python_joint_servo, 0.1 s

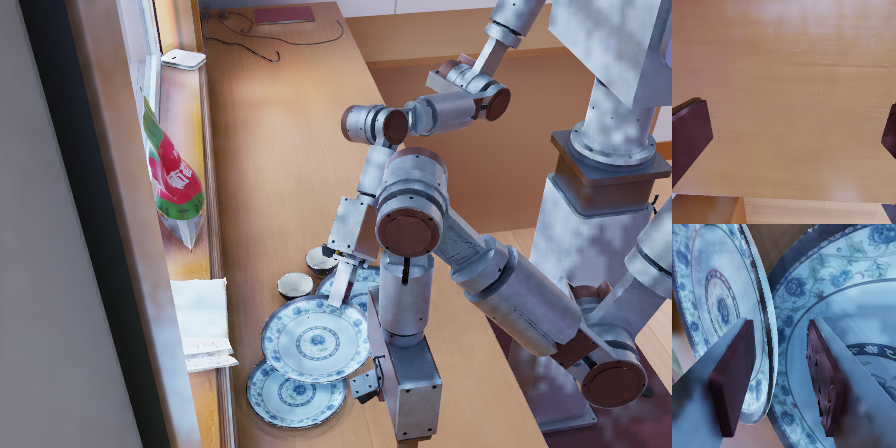R joints 120 -103 -116 -69 22 62 61, 481 96 42, 40 56 -72, -41 -60 -69, 25. L joints -116 -88 104 -108 -11 133 -19, 470 425 148, -1 1 -100, 0 -100 -1, 84. Camera 633 935 867, -14 -77 -62, -98 17 0
right.servo_j([2.097, -1.797, -2.026, -1.211, 0.389, 1.086, 1.066])
right.gripper.move(0.025)
left.servo_j([-2.030, -1.531, 1.817, -1.880, -0.188, 2.319, -0.330])
left.gripper.move(0.084)

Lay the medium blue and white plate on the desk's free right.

right.servo_j([2.128, -1.769, -2.087, -1.215, 0.421, 1.080, 1.125])
left.servo_j([-2.031, -1.528, 1.814, -1.881, -0.189, 2.321, -0.329])
